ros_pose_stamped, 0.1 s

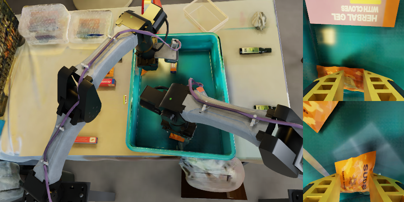R 207 14 21, -3 -2 -100, -38 -93 3, 34. L 449 110 20, 6 -10 -99, -100 0 -6, 22. Camera -1 0 846, 34 12 -93, 4 -99 -12
right_pose: {position: {x: 0.2071, y: 0.0140, z: 0.0208}, orientation: {x: 0.981, y: -0.192, z: -0.013, w: 0.014}}
right_gripper: {position: 0.0338}
left_pose: {position: {x: 0.4492, y: 0.1102, z: 0.0198}, orientation: {x: 0.705, y: -0.707, z: 0.056, w: 0.012}}
left_gripper: {position: 0.0224}

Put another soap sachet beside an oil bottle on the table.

right_pose: {position: {x: 0.2115, y: 0.0168, z: 0.0705}, orientation: {x: 0.980, y: -0.198, z: -0.007, w: 0.001}}
right_gripper: {position: 0.0304}
left_pose: {position: {x: 0.4442, y: 0.1113, z: 0.0574}, orientation: {x: 0.709, y: -0.702, z: 0.069, w: 0.010}}
left_gripper: {position: 0.0222}
